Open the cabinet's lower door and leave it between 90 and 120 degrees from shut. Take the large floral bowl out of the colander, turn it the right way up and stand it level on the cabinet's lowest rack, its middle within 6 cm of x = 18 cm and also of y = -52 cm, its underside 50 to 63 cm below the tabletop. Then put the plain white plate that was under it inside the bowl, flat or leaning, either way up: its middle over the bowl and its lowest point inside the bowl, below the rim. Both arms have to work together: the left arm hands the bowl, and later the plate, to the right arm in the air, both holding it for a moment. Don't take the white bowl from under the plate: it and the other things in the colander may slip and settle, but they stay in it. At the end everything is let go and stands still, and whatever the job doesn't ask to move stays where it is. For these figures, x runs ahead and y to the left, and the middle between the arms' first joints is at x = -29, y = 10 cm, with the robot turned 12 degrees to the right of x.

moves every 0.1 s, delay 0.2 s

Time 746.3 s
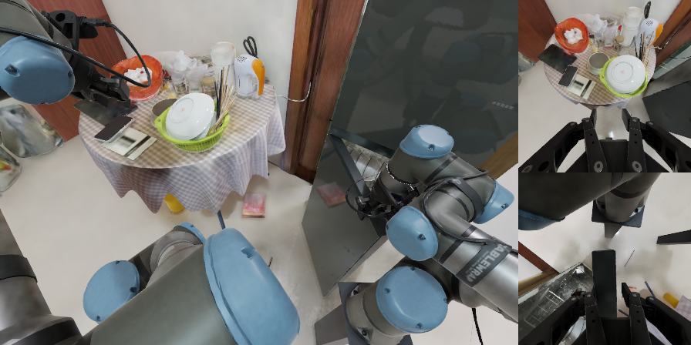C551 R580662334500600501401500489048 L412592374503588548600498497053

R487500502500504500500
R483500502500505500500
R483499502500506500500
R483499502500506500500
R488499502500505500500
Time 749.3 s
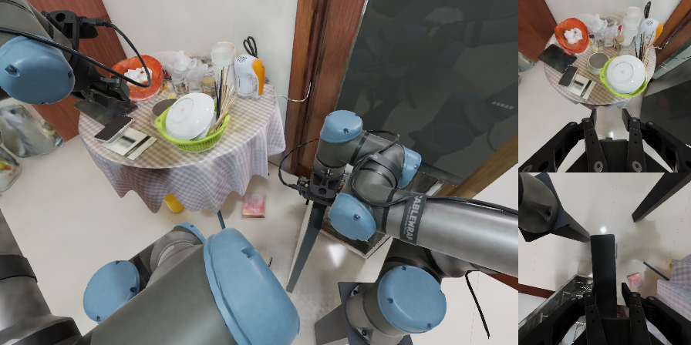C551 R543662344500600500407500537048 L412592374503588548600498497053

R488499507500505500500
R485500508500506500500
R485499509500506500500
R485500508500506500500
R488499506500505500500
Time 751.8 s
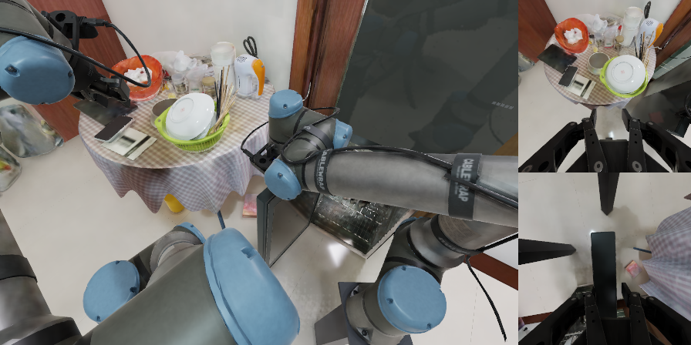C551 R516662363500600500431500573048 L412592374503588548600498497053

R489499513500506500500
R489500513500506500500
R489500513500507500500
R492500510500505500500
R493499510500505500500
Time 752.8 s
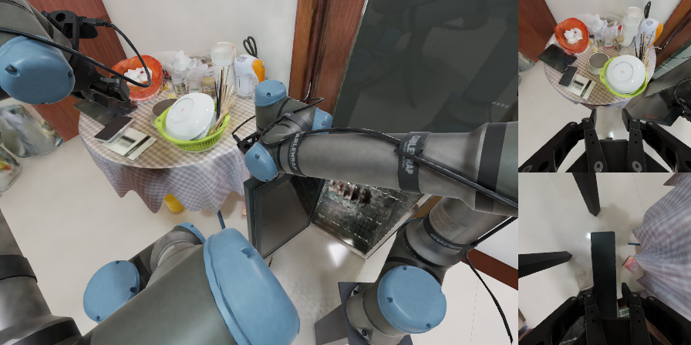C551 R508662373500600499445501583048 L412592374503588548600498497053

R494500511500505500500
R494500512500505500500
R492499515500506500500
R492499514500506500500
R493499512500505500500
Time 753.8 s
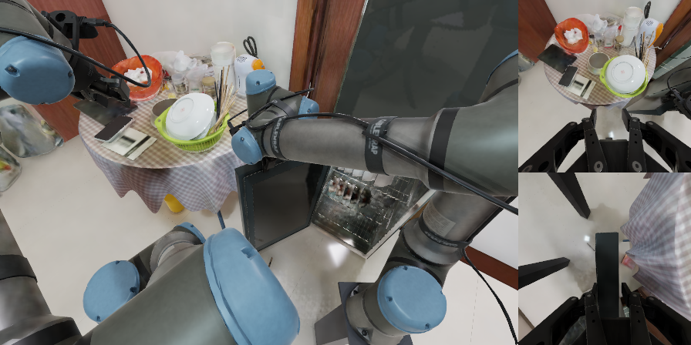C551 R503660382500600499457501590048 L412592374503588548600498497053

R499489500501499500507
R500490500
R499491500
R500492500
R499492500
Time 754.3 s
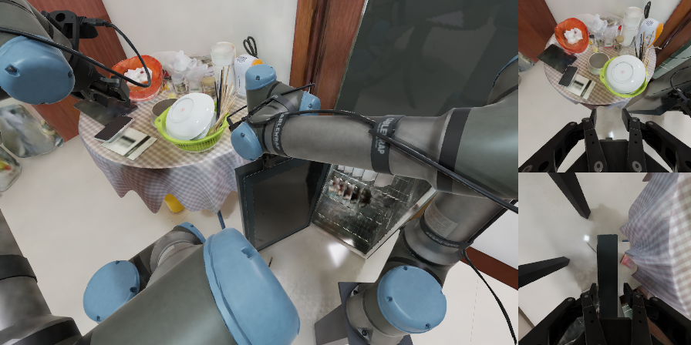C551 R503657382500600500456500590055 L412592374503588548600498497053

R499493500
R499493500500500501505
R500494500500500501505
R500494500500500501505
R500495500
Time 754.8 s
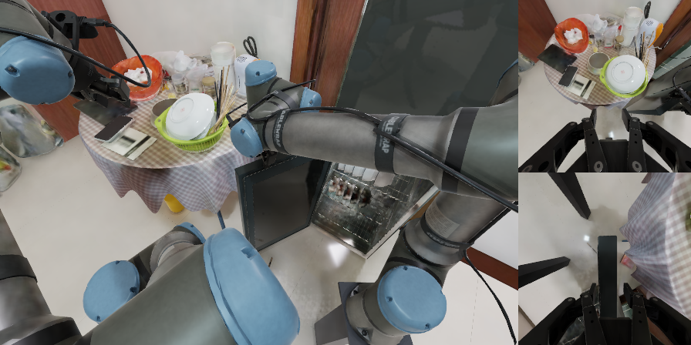C551 R503654382500600500456500590057 L412592374503588548600498497053

R499495500
R499495500
R499495501
R500495500
R500496500
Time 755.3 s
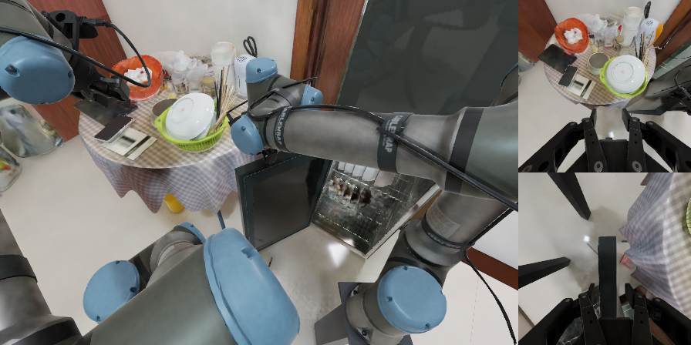C551 R503653382500600500456500590060 L412592374503588548600498497053

R500496500
R500496500
R500495500
R500495500
R499495501
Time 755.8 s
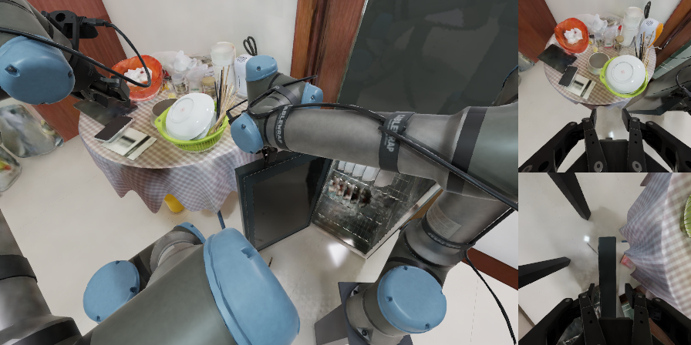C551 R503652382500600500456500590060 L412592374503588548600498497053

R499496501
R500497500
hold
hold
hold
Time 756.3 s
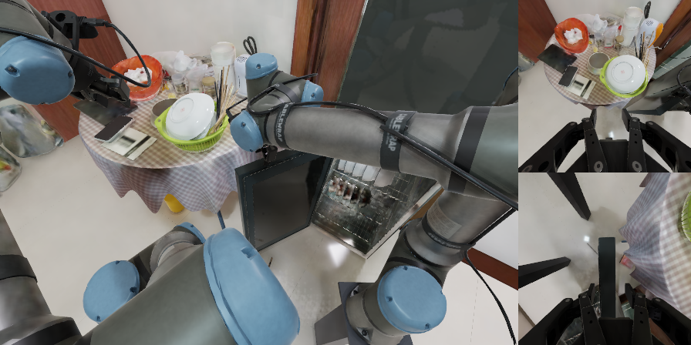C551 R503650382500600500456500590060 L412592374503588548600498497053

hold
R501499500
R503495501500497500500
R506490502501493501500
R508483503502489503500
R512478504503486504500
R515475504503483505500
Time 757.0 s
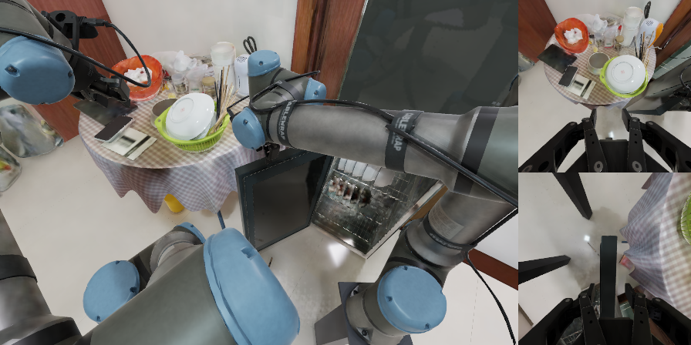C551 R504648382499600500451499587060 L412592374503588548600498497053

R518472504504481505500
R520469503504479505500
R522467503505478505500
R524466502506476504500
R524465501508476504500
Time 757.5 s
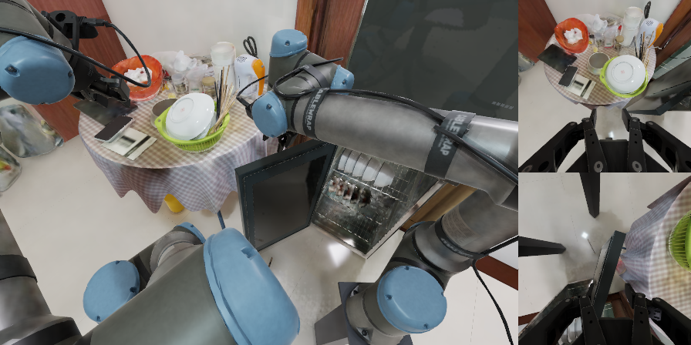C551 R512636384491599504429490570060 L412592374503588548600498497053

R525466499509476503500
R526466498509476503500
R525468497509476503500
R524470496509478502500
R522473496509480501500
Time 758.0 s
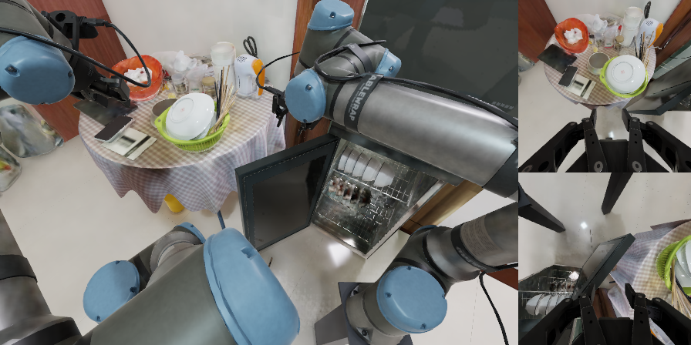C551 R523620384482598511409479536060 L412592374503588548600498497053

R521475496508482500500
R518480496507484500500
R515483496506487500500
R510487497505491500500
R507492498503494500500
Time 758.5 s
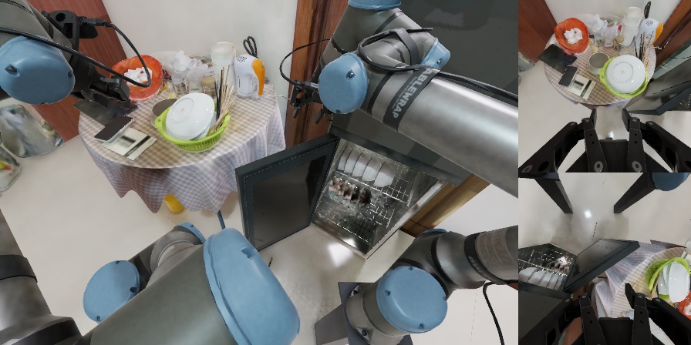C551 R533609382476596517403475505060 L412592374503588548600498497053

R503497499
hold
hold
hold
hold
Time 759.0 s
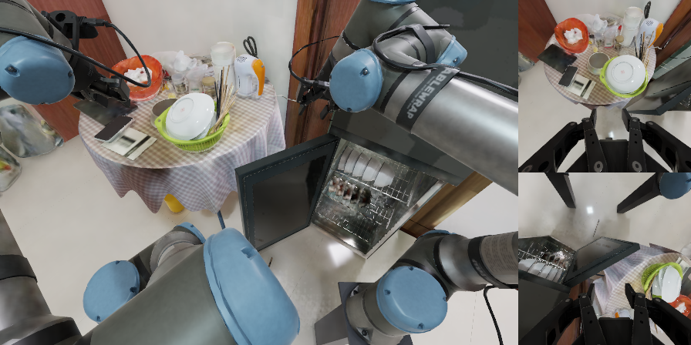C551 R535606381475595519403475497060 L412592374503588548600498497053

R501499500
R503496499502497500500
R507492498504494500500
R512487496506490499500
R516483495507487499500
R519479492509484498500
R522476491510482498500
R524475489512481497500
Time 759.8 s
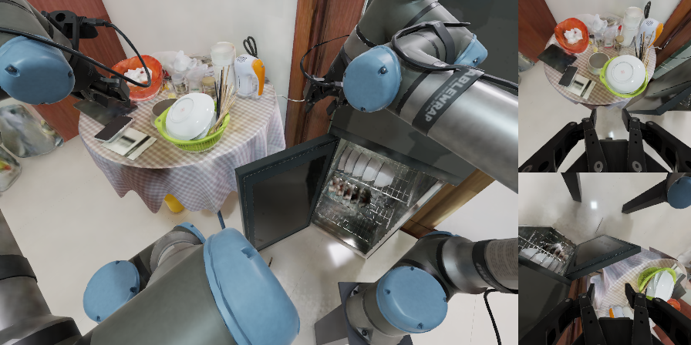C551 R539601380473594523404477482060 L412592374503588548600498497053

R526474488513479497500
R526473486514478496500
R526473485515478495500
R526474483515479494500
R526475482515479494500
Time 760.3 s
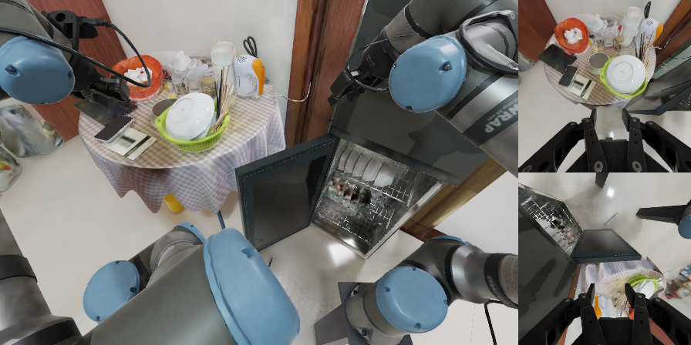C551 R551589374469590532415488449060 L412592374503588548600498497053

R525477482515480493500
R524479482515481493500
R521481482514483492500
R519482484513485493500
R516485485511487493500
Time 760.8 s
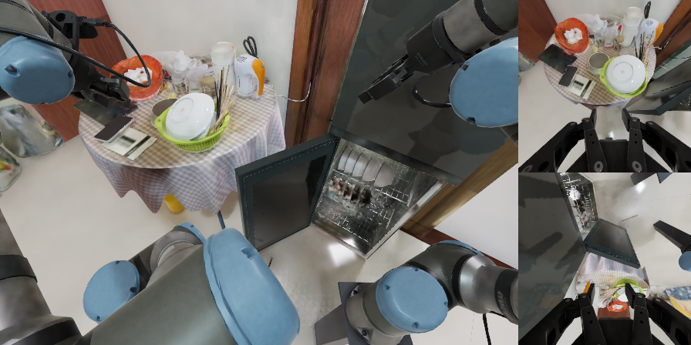C551 R562579366466584542435512425060 L412592374503588548600498497053

R514488488509490495500
R509491490507492496500
R506495494504495497500
R502498498502498499500
hold
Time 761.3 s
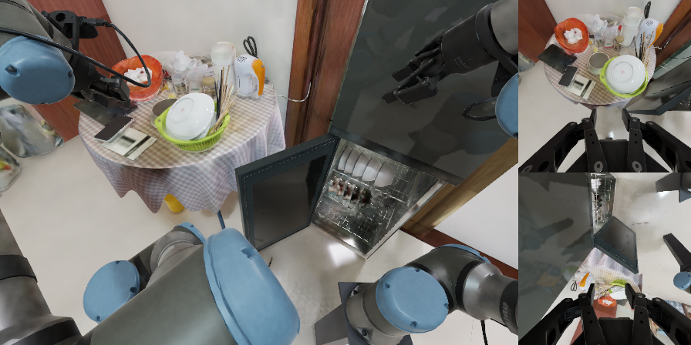C551 R568573360465580549451529418060 L412592374503588548600498497053

hold
hold
hold
L502500501499500500500
L508501502496500499500
L518503504492500497500
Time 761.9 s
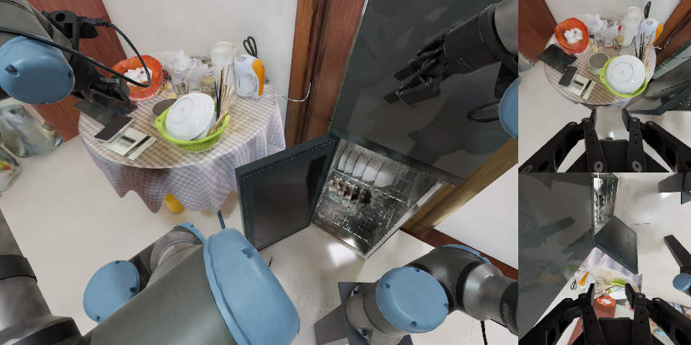C551 R569573360465580549452530417060 L412592374503588548600498497053

L527505506488500497500
L536506509485501498500
L543506510482501500500
L550507510480501502500
L555508510481501506500
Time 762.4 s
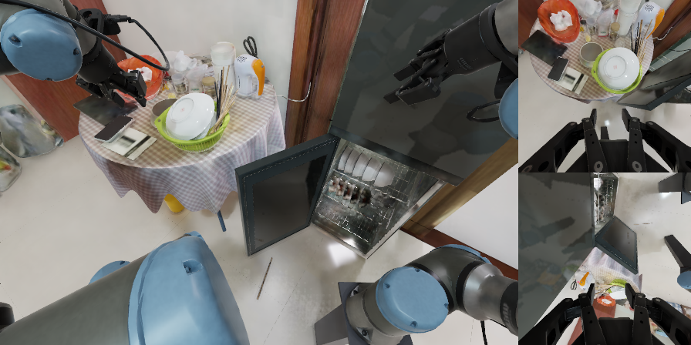C551 R569572360465580549452530417060 L423593376507594533600494497053

L559509510482502510500
L563509508485503514500
L564509506487503516500
L563508504491503516500
L559507502494504515500
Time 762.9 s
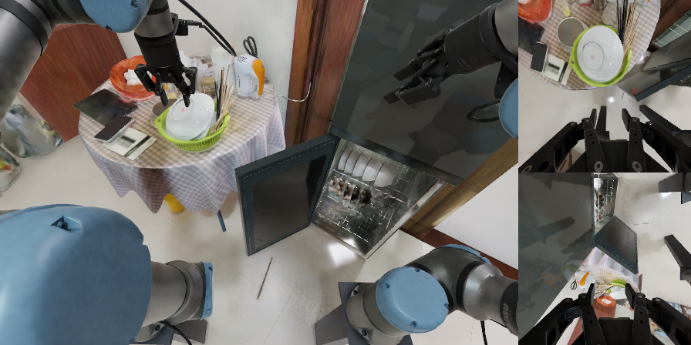C551 R569572360465580549452530417060 L449597381494600505600506495053

L552506500497504514500
L541504499499503511500
L526502499500502507500
L511501499500501503500
L502501500
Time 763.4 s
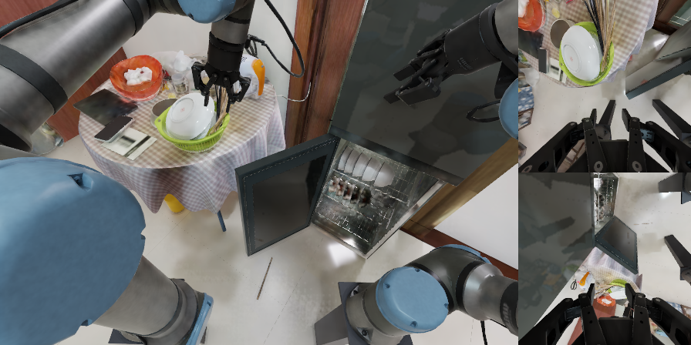C551 R569572360465580549452530417060 L473600381473596498596527489053

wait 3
L498501502500499501500
L494505506499496506500
L488510512499492512500
L483515519498489518500
L479517525499488523500
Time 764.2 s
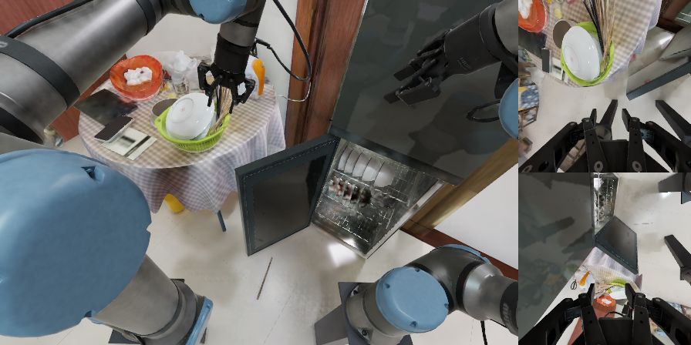C551 R569572360465580549452530417060 L473601382467594497594533491053

L477519531500488527500
L478519536503489530500
L481520541505492531500
L486519545507495531500
L491520547508499529500
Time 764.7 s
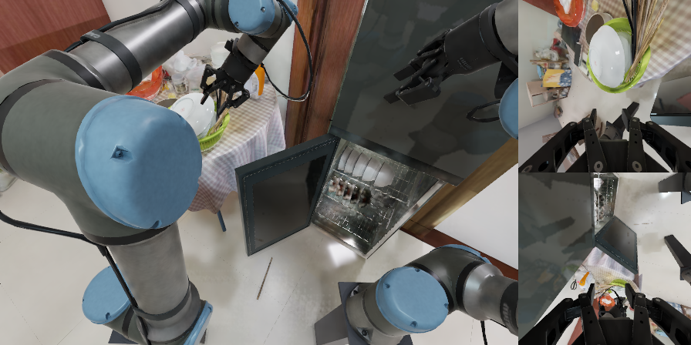C551 R569572360465580549452530417060 L463609395434575488574567507053

L496520548509501527500
L500520545509504523500
L503518539508505519500
L505515530506505513500
L504510519504503508500
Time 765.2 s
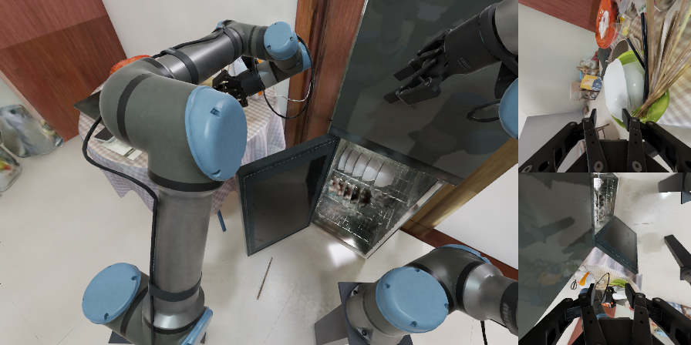C551 R569572360465580549452530417060 L460618416409541496540590518053

L502505509502502503500
L501501502
hold
hold
hold
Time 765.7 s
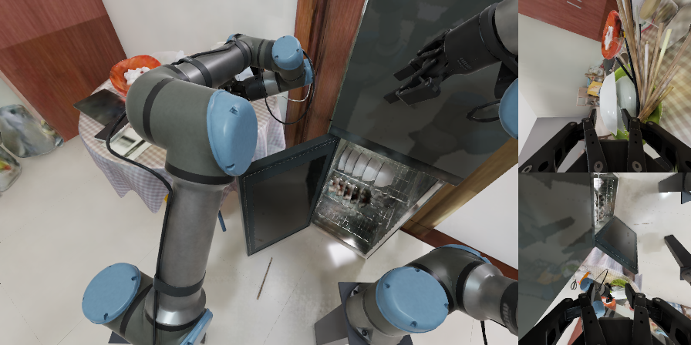C551 R569572360465580549452530417060 L461622423405532502532593520053

hold
R500500500500500500472 L495500501
R500500500500500500472 L490500502
R500500500500500500473 L485501504
R500500500500500500488 L485502504
L488502503
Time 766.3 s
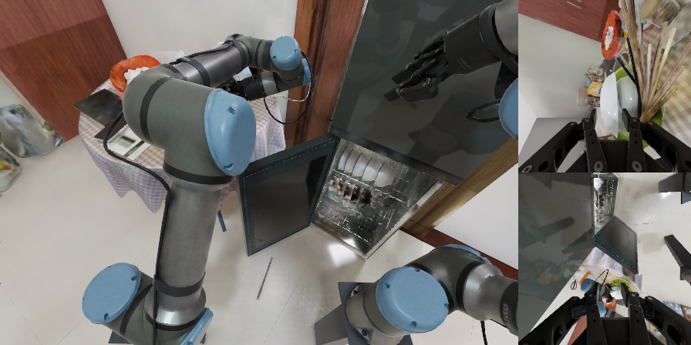C551 R569572360465580549452530417045 L459622423405532502532592521053

L488502503
L487501504
L489501503
L492499502499500500500
L495497501
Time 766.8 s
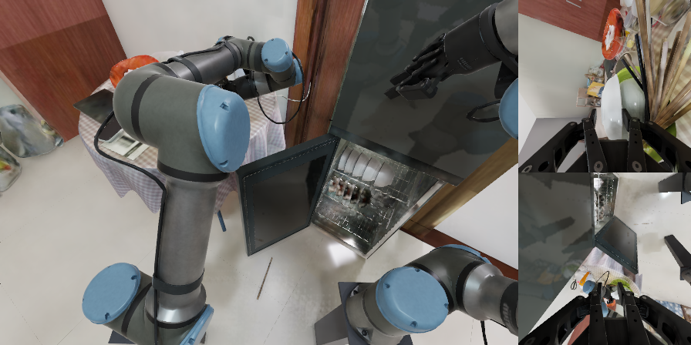C551 R569572360465580549452530417032 L453623425405532502532592521053

L492493502497499500500
L491489502497498500500
L488489502495498500500
L488492502495498500500
L487494502494499500492
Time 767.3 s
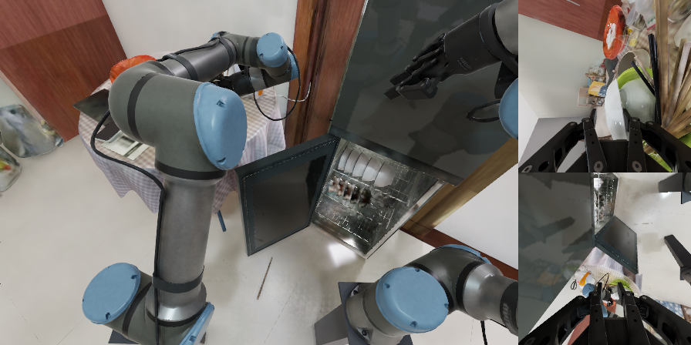C551 R569572360465580549452530417032 L450619426405532500532593518053

L487494503495498500492
L491497502496499500493
L491497502497499500495
L492499501496499500500
L489498501496499500500
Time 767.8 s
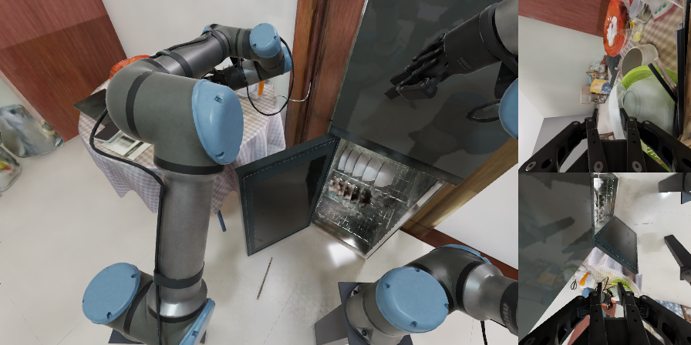C551 R569572360465580549452530417032 L445616427405532495532594512046

L491498502496499500500
L491500501496499500500
L492499502497499500500
L493501501497499500500
L495501501
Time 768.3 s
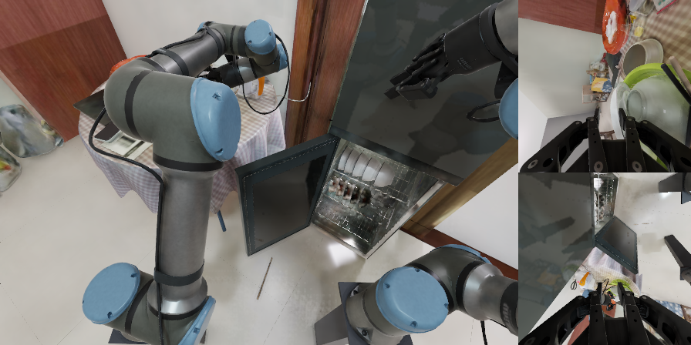C551 R569572360465580549452530417032 L441615427406532492532595507041

L495501501498499501492
L495501501498499500492
L495501501498499500492
L496501501498500500500
L496501501498499500500
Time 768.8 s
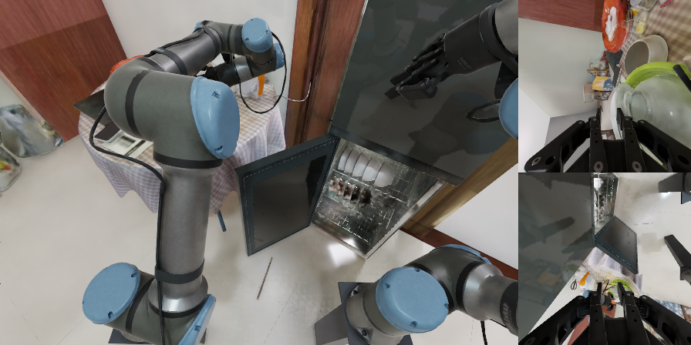C551 R569572360465580549452530417032 L438615427406531490531595504034

L496501501
L496502501
L497502500498500500500
L497501500
L497500500
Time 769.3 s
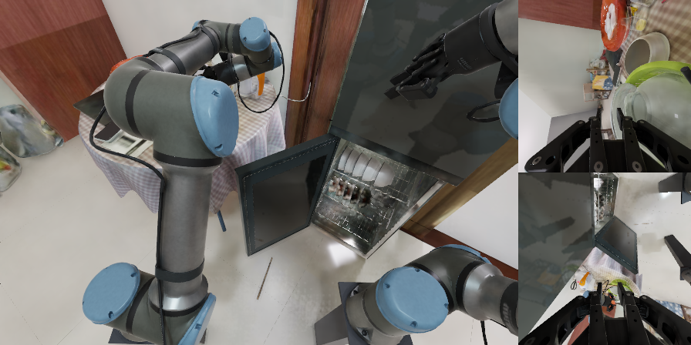C551 R569572360465580549452530417032 L437615428406531488531595502033

L497501501
L497501501499499501500
L497500500
L497500501
L497502500499500500500
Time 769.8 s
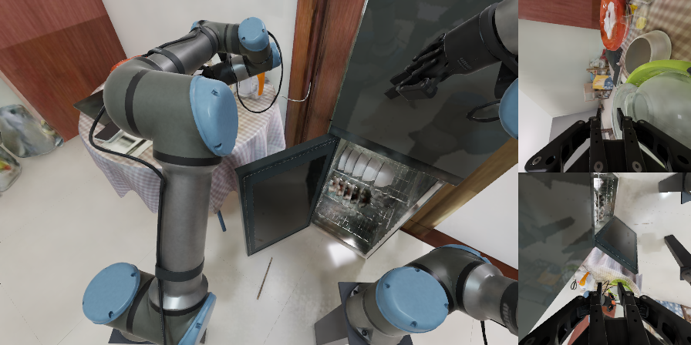C551 R569572360465580549452530417032 L436615428406531488531595501033

L497502501
L497501500498500500500
L497500501
L498500500
hold
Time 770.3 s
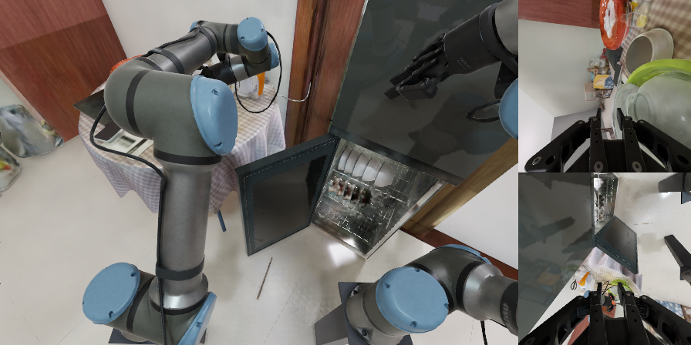C551 R569572360465580549452530417032 L435615428406530487531595500033

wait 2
L499502499500500500491
L499503498499500499491
L499503497499500499492
L500501497
L500501497500500500494
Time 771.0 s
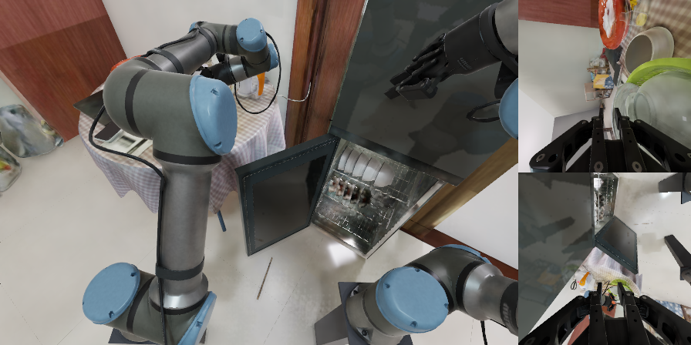C551 R569572360465580549452530417032 L434616428406530487531595499025

L500501497500500500494
L500502497500500500494
L500501497
L500501497
L500501497
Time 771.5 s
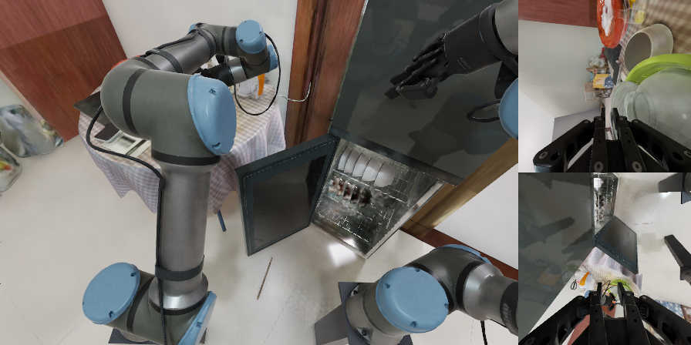C551 R569572360465580549452530417032 L434616426406531486531595498018

hold
L500500498500500499495
L500500498500500499495
L500501497500500499495
L500502498
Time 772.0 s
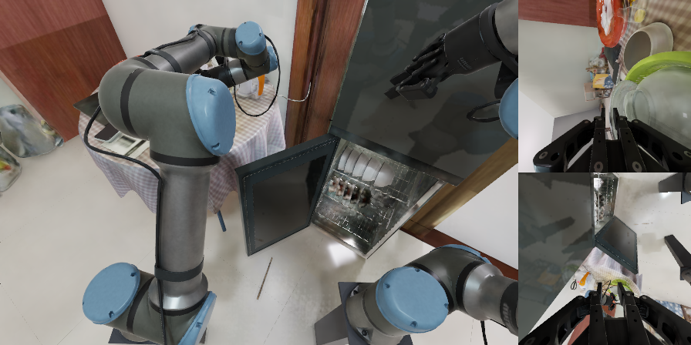C551 R569572360465580549452530417032 L433617425406531486532595498016

L500502498
L500501498
L500500498500500500486
L501499499500500500486
L501500499500500500486
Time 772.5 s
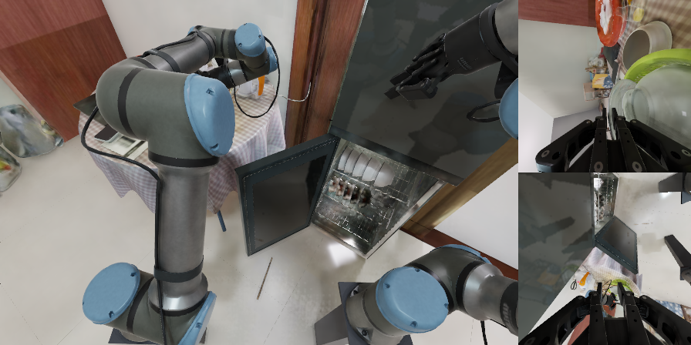C551 R569572360465580549452530417032 L433618425406532487532595498013

L501499500500500500495
L500500500500500500495
L500499500500500500495
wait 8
L500496500
L499492499
L498487499
L498484498
